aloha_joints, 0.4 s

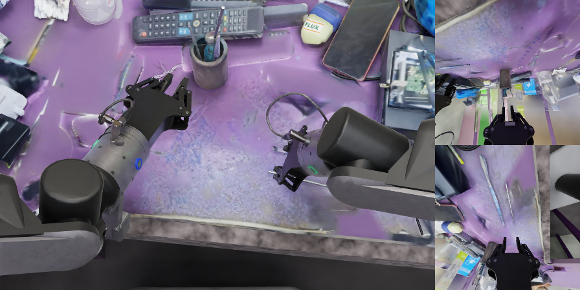R joints 95 44 -121 -114 -89 -49 16, 370 -101 83, 24 19 -95, -88 45 -13, 26. L joints -97 45 130 -124 79 12 -49, 451 58 173, 78 -34 -53, 40 91 1, 15. Camera 151 9 851, 30 -1 -95, -1 -100 1
[-1.694, 0.777, 2.273, -2.161, 1.385, 0.202, -0.849, 0.21, 1.665, 0.767, -2.115, -1.996, -1.550, -0.852, 0.283, 0.37]

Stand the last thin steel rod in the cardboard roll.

[-1.701, 0.885, 2.236, -2.186, 1.398, 0.081, -0.757, 0.20, 1.699, 0.670, -2.153, -1.921, -1.553, -0.897, 0.195, 0.37]
